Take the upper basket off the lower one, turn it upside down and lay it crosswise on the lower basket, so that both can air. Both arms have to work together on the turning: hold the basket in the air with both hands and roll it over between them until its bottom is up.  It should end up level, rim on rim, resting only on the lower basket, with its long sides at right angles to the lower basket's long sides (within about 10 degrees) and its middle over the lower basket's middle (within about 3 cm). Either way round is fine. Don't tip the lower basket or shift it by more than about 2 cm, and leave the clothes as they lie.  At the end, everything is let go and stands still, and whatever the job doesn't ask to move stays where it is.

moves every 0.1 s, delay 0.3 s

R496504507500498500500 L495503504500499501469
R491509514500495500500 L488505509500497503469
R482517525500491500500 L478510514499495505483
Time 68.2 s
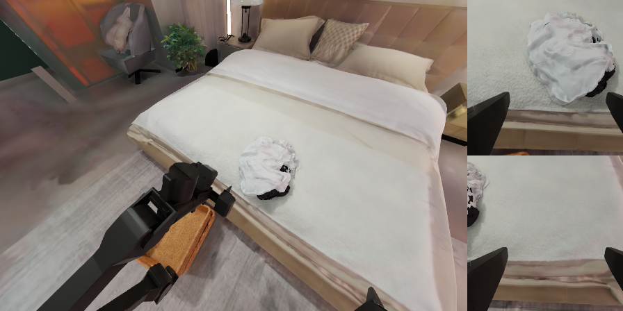C556 R588608225542562566584500446087 L487608295543563565583500444086

R475521533500488500500 L471511519499493507505
R468526536499486500500 L465515521498492508500
R465528536499486500500 L463516520498492508500
R461530533499486500500 L461517518498492508500
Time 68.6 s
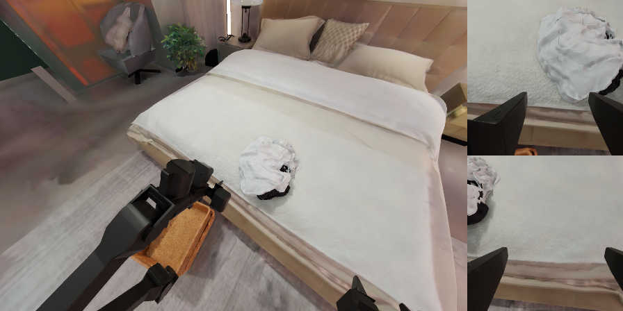C556 R581614234534562570590500456087 L479612300535566567587505450057

R460530531500486500500 L461518516497493508500
R458529527500485500500 L461518513496493508500
R456530524500486500500 L459518512496493508500
R454531520499486500500 L458519509495493508500
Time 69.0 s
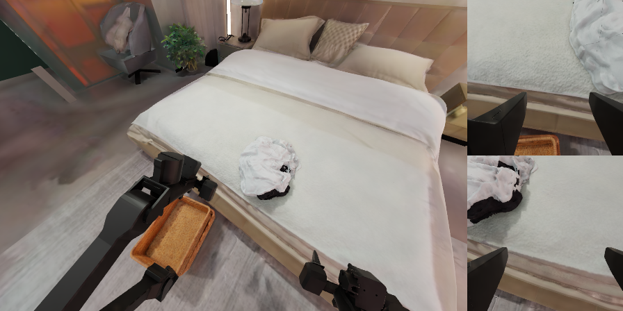C556 R565626247520563575597500475087 L464619307520571567590513459055

R452531517499486500500 L458519507495494507500
R452531513500486500500 L458520504494494507500
R452533510500487500500 L458521502493494507500
R450532506499486500500 L459521500493495506500
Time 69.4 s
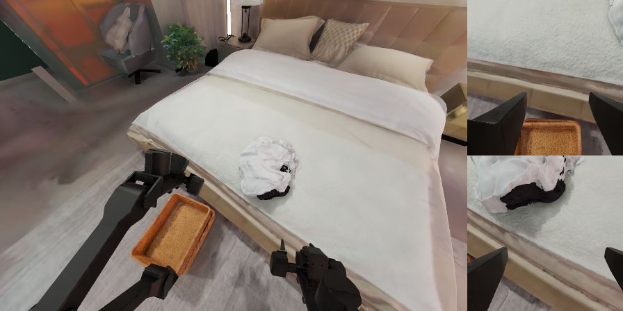C556 R546638255504564577600500494087 L447626311506577563592520467055

R450532503499487500500 L459521498492495505500
R450533498500487500500 L459522495492495505500
R451533495500487500500 L460523492491496505500
R452533491499486500500 L461523489491497504500
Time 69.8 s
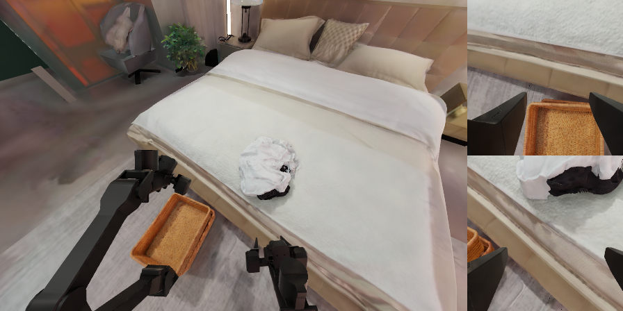C556 R526651257489565575599500514087 L430635311495583555593525471055

R453533487499486500500 L462523488491497503500
R454533483500487500500 L463524485490497503500
R455534480500487500500 L464524484490497503500
R457534476500486500500 L466525481489498502500
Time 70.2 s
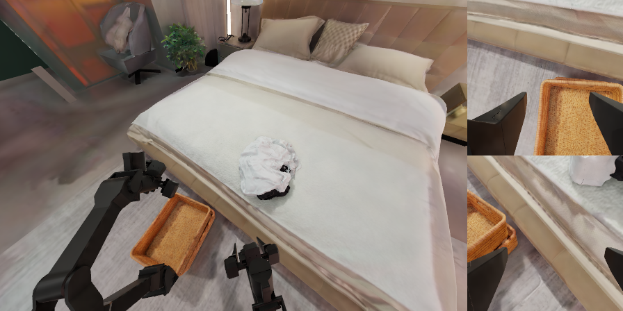C556 R507665253475565571595501532087 L414644307487589544593526473055

R460533473499486499500 L467525479489498500500
R462532468499486499500 L470526476489499499500
R464533466500487500500 L473527474489499499500
R468534462500487500500 L477527473489500498500
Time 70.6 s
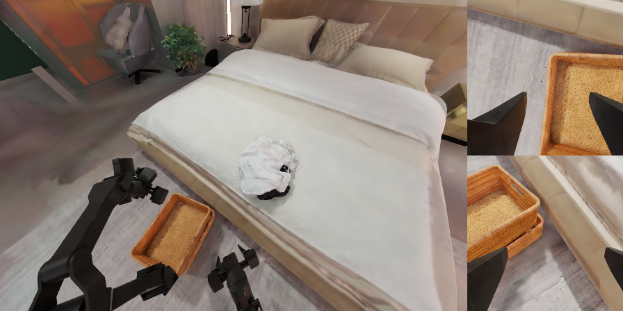C556 R489678243462566565587501550087 L401654299485594530593524472055

R471531460500486500500 L478526472489501496500
R476530456499486499500 L481527471489501495500
R479530454499486499500 L484527470489502495500
R485526457499488500500 L489524473490502494500
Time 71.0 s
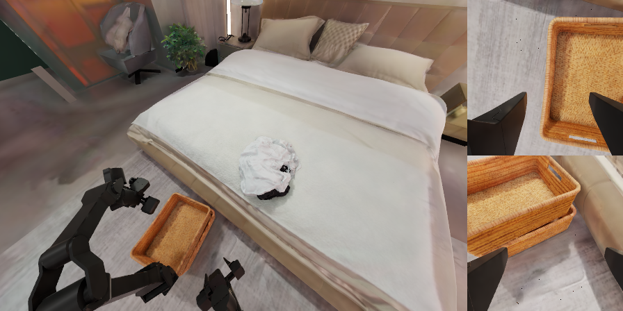C556 R477690230452566558577501563087 L392663290487598517594518469055

R489522462500489500500 L492520476492502494500
R494515473500492500500 L496514483495502496500
R497511480500495500500 L498510488496502497500
R499505491 L499505495
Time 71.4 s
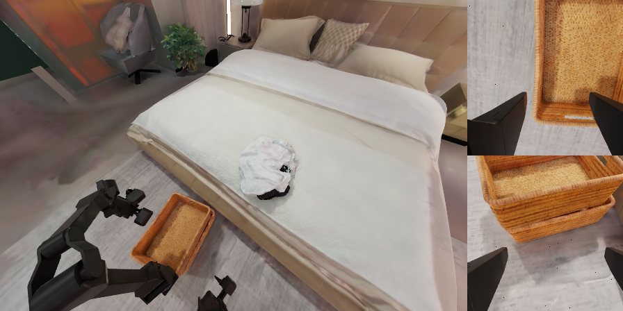C556 R470701212443567547564501576087 L386674278495600502594505466055

R500502497 L499502497
hold
hold
hold
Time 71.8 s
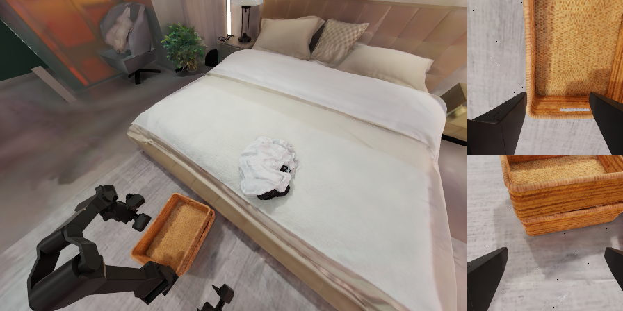C556 R469705205439567543559501581087 L386677274499600498593500464055

L496506503
L493515506
L488529510
L484538512500500499500
L484545512499500497500
L484548511499501497500
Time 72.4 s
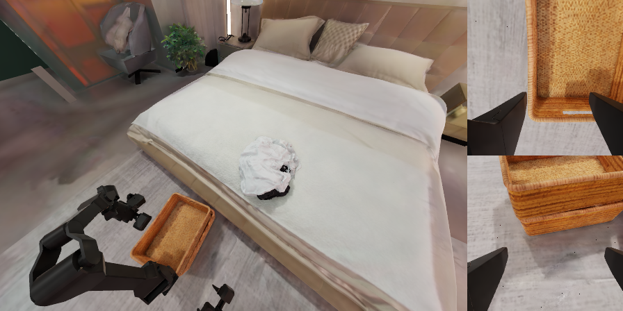C556 R469705205440567543559501581087 L384682275499600498593500464055

L487551510499501496500
L489551509499501496500
L493552506498501496500
L495552504498501496500
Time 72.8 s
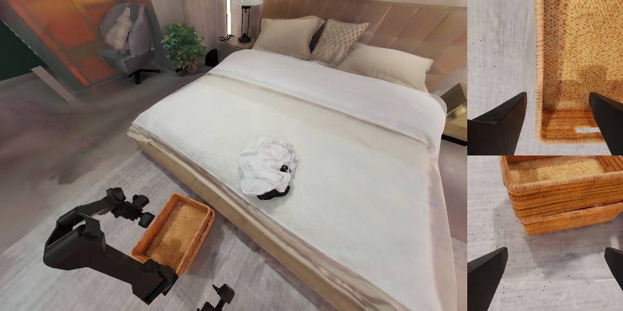C556 R469705205440567543559501581087 L377703280503600496593496463055

L499551503
L500550501
L501543500
L502536500
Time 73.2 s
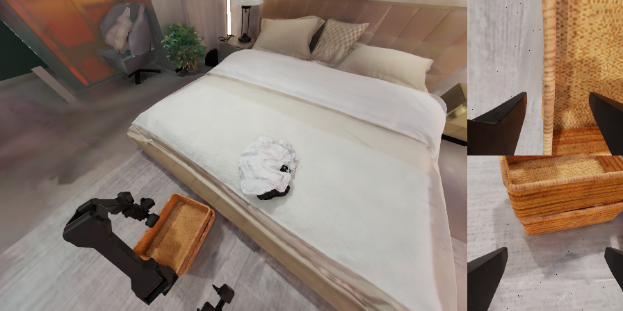C556 R469705205440567543559501581087 L375724281509599494592490462055

L501525499
L501518499
L501509500500500499460
L500503501500500499460
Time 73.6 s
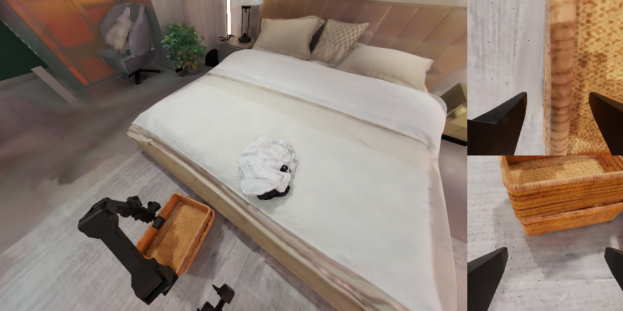C556 R469705205440567543559501581087 L376739281508599494592490462055

L499500500500500500460
L500500500500500500481
L501500500500500500493
L501499500500500500493
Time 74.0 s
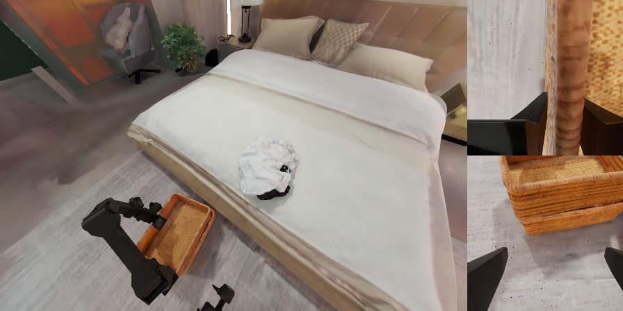C556 R469705205440567543559501581087 L376741281509599494592490462013

L500500500500500500493
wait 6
L501497500498500496493
L501495499496500493493
L500490499496500492493
L501487500497500493493
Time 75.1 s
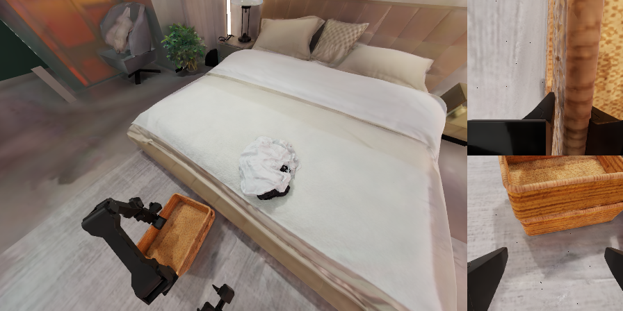C556 R469705205440567543559501581087 L376741281509599494592489462007

L500485500498500495492
L500483500499500497492
L500489501
L500496500
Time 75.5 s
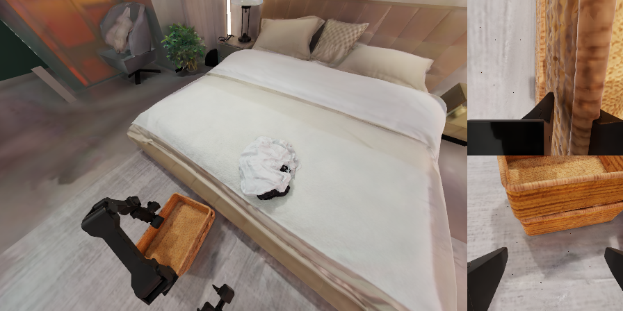C556 R469705205440567543559501581087 L376737281519597489590478463008

hold
hold
hold
L500499497500498499492
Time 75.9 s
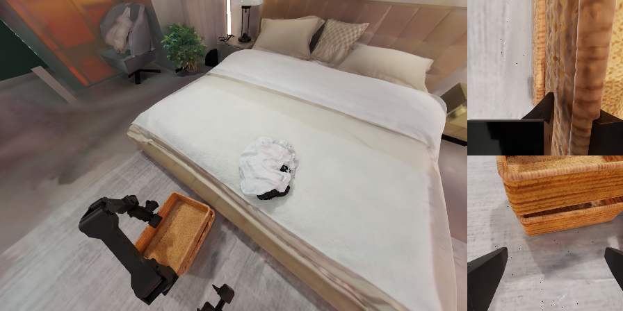C556 R469705205440567543559501581087 L376734281520597489590477463008

L500500494500496500492
L498500488500492500492
L497500484500489500492
L497500480500487500492
L498499477500485500492
L499499476500485500492
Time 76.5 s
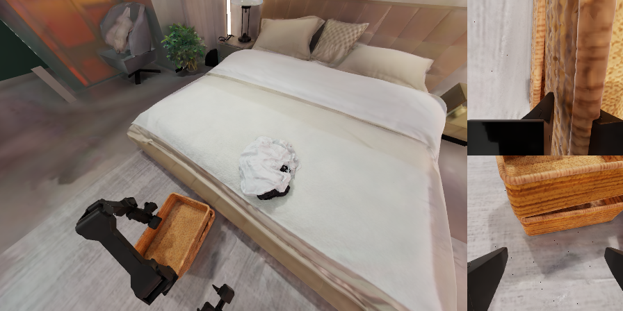C556 R469705205440567543559501581087 L375734276522597491593477471008

L499499476500485500492
L500500479501486500492
L501500480501487500492
L501503486500491500492
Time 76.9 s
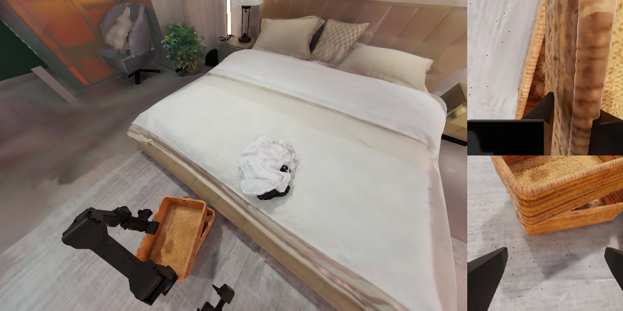C556 R469705205440567543559501581087 L375733267523597495597477491008

L500506491500494500492
L500511496500497502492
L501515498500499503492
L501514500500500506492
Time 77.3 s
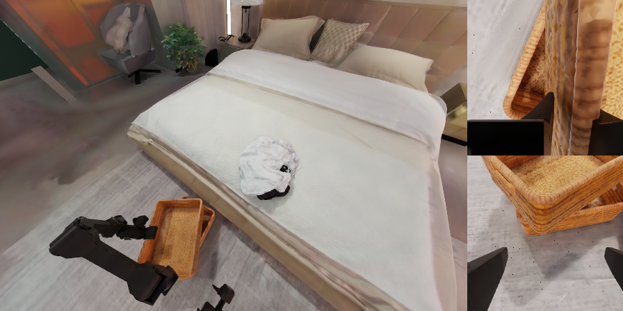C556 R469705205440567543559501581087 L375734261523597498597477504009

L500511500500500507492
L500507500500499506492
L499505500500499505492
L499503500500500504537
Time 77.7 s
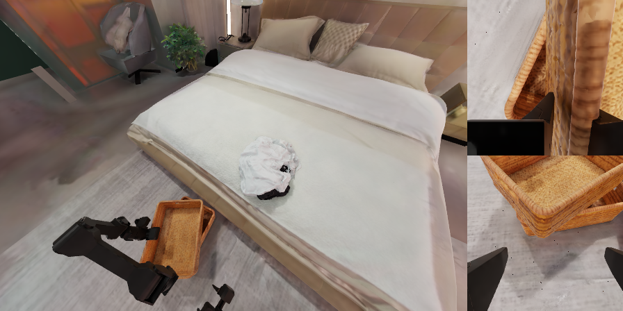C556 R469705205440567543559501581087 L375739261517598499598483505008

L499501500500500502538
L500500500500500500532
L499500500500500500510
hold
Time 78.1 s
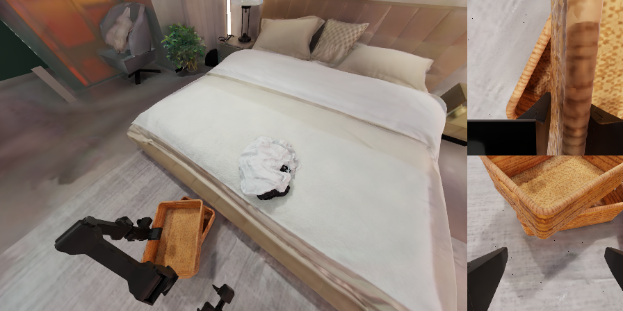C556 R469705205440567543559501581087 L376741261512599499599488505035

hold
hold
hold
hold
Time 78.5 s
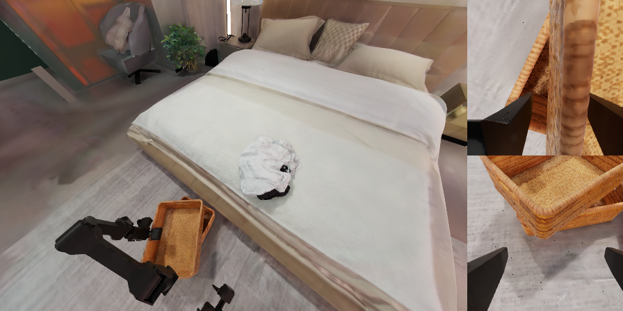C556 R469705205440567543559501581087 L376740260512599499599488505045

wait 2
L499486500
L497471500
L495456499
L495448498
R497508503 L502460512496498500500
R493515507 L511476526492497501500
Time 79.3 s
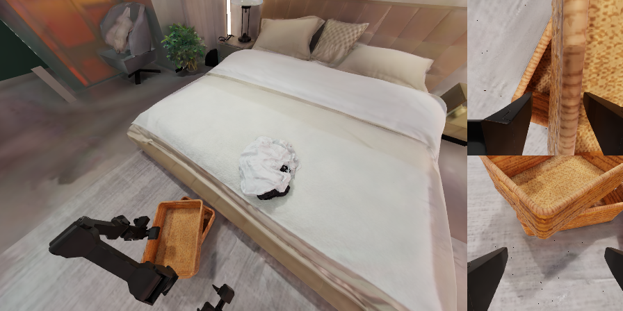C556 R469705205440567543559501581087 L374730261511599499599489505045

R490520509502499502500 L519488539489496502500
R489521509503499504500 L520491544488496503500
R488521509504498505500 L520494546488496503500
R488520509504498505500 L520497546488495502500
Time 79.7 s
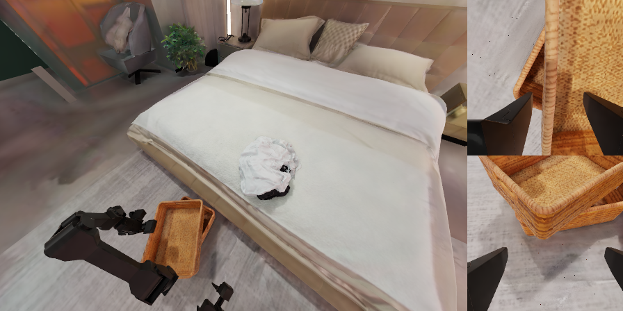C556 R467710207440567544559501581087 L376718270510599491599491509045

R489519509504498506500 L520499548489496502460
R489518508504498506500 L522500548489496502460
R487517508503498504500 L522501548490496502470
R487517509502498503500 L522503549491496502492
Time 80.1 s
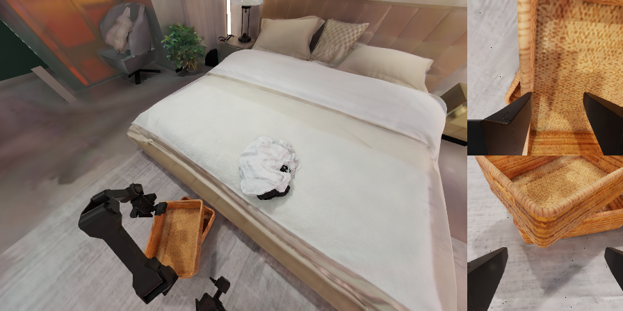C556 R462718210434560546557501582087 L384717289508596475599496515030

R488516510502498502500 L520506544493498501500
R489514509502499502500 L518508539496499501500
R490509507 L512510526
R493507505501500502500 L507512516
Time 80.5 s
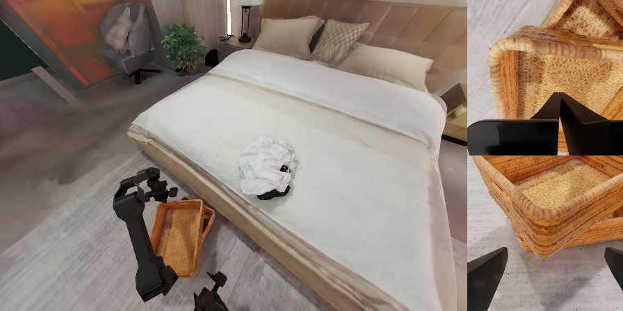C556 R458725214430554546555501583087 L393718309506593463598501520000

R496503503 L503508506
R498502501 L501503502
hold
hold
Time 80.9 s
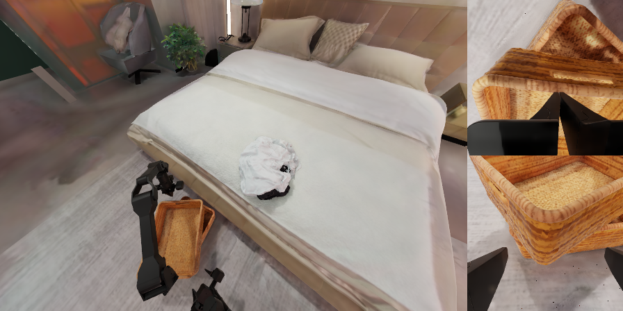C556 R455728216428552546555501584087 L396722316506592462598502520000

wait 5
R498502501500500500495 L500506499500500500506
R495504502500500500495 L499512500
R493505503500500500493 L498515499
R493505503 L498515499
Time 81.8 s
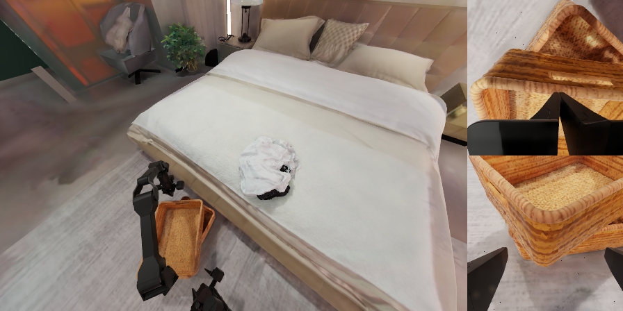C556 R454728216428552546555501584085 L396723316506592462598502520000

R493506502 L498515498
R493506503 L500515498
R493506503 L499515498
R492506503 L499514498
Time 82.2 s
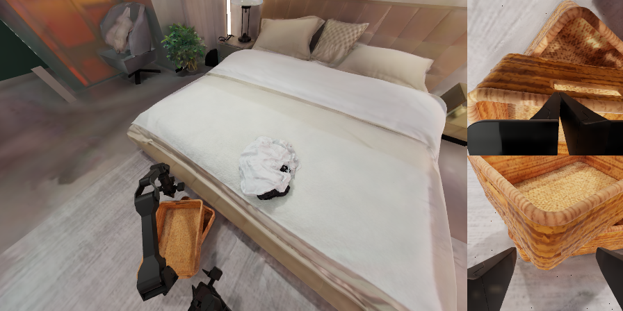C556 R452731217428552546555501584075 L395729315506592462598502521000

R494504503 L499512499
R495504503 L500512498
R494504503 L500513497
R494505504 L499513496
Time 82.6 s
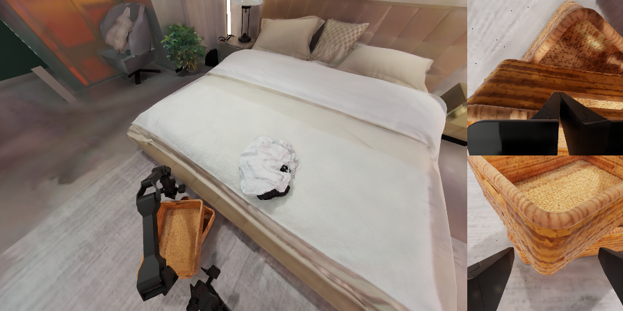C556 R449733218428552546554501584075 L395735314506592462598502521000

R494504503 L499512497
R495504503 L500511497
R495503502 L500510497
R496502501 L500507498
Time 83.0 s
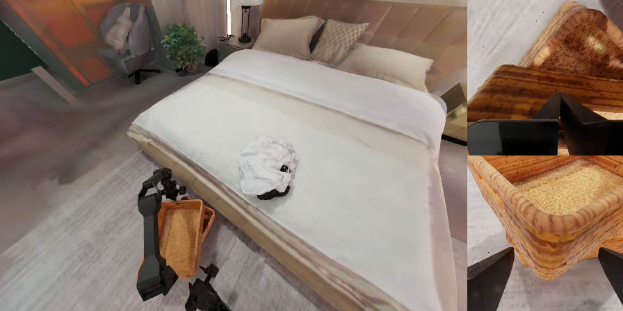C556 R447735219428552546554501584075 L395740313506592462598502521000

R497502502 L500506498
R497502502 L500506497
R497503502 L499506497
R497502502 L500506497501500500500
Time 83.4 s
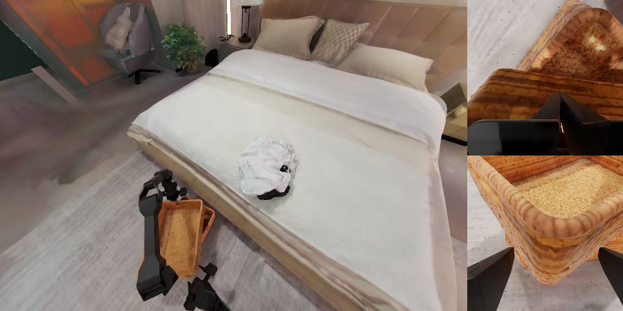C556 R445736220428552546554501584075 L395743312506592462598502521000

R498502502 L500505497
R498501501 L500504497
R498500503 L501502496
R497500503 L502501496499500500500
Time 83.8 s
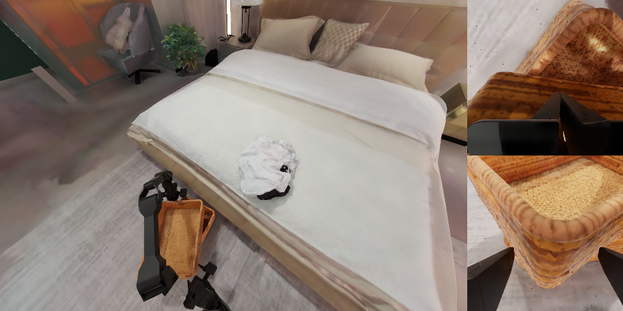C556 R444737221428552546555501584075 L395744312506593463598502521000

R498500503 L502502495
R498500504 L501501496498500500500
R498500504 L502501495
R498499505 L502500495
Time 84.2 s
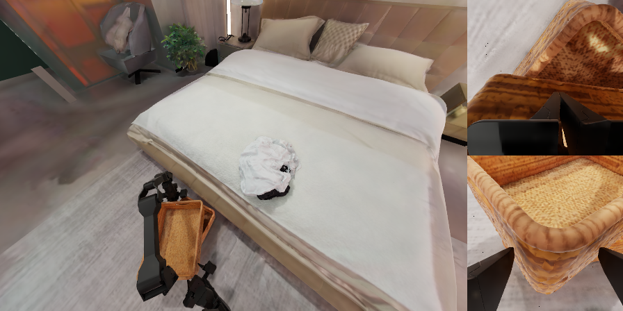C556 R444737222428552546555501584075 L395745311506593463598502521000

R497499505 L503501494
R497498506 L503501493
R497498506 L503501493
R498498507 L503501492
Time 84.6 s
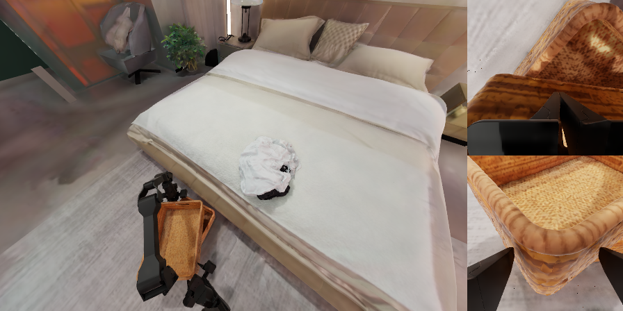C556 R443738222428553545554502584075 L395745311505593464598503520000

R497496508 L504502491
R497496507 L504502492497499499500
R497496507 L504503492497499498500
R498496506 L503502493497500499500
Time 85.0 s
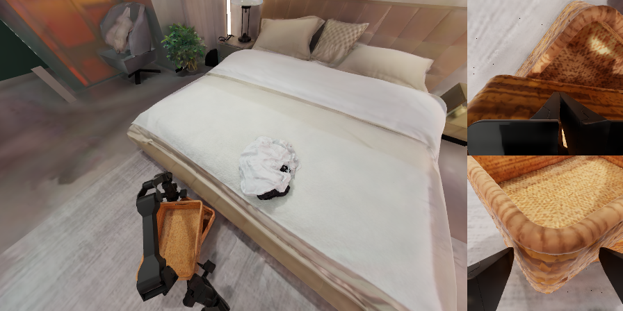C556 R443739222428554544553503585076 L395744311504594465598503520000

R498495507 L504503492497500499500
R498496506 L504503493
R498495507 L503503492
R499496506 L503503492
